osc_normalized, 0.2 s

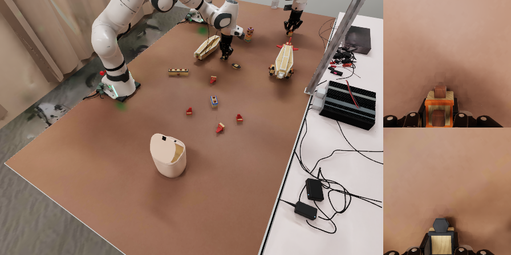R 402 56 20, -1 1 -100, 83 -56 -1, 31. L 712 572 21, 1 0 -100, 80 60 0, 32. Camera 861 -1146 848, -33 52 -78, 87 50 -3

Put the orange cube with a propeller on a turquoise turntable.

[0.050, -0.030, 0.254, 0.196, 0.027, 0.037, 0.99, 0.000, 0.002, -0.002, -0.005, -0.007, -0.001, 1.00]
